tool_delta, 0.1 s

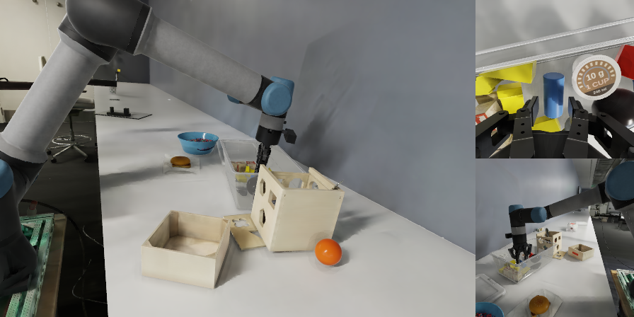R 93 325 853, -14 99 0, -7 -1 -100, 39. Camera 367, 3 31 95, 100 -8 0

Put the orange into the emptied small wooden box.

R499500496500500500500
